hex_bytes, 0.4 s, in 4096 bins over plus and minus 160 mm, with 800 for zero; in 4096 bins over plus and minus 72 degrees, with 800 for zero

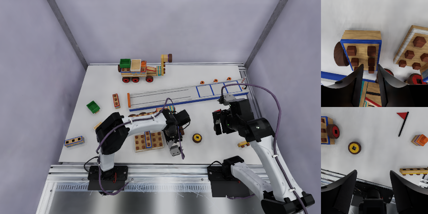R 273 762 348, -14 82 56, 96 -2 27, 66. L 41 905 382, 14 99 5, -95 15 -26, 27. Camera 960, -2 86 51, 100 2 0

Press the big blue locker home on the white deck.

8008008008008008003568017FE7F28047FC7FCC53
